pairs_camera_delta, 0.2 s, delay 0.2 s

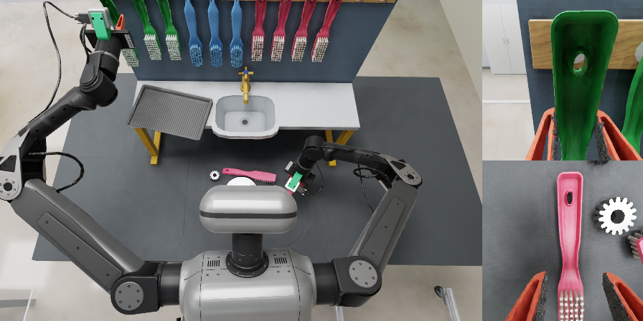R 211 84 1148, -14 55 82, -83 -51 21, 42. L -333 -374 783, -1 -90 44, 100 0 2, 25. Camera 1172, 1 -41 -91

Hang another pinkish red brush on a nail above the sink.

R: position x=+0 y=+3 z=+2 rotation rx=-0.3 ry=-0.2 rz=-0.5 grip=-1 | L: position x=-1 y=-3 z=-2 rotation rx=+0.3 ry=-0.2 rz=+0.0 grip=-25
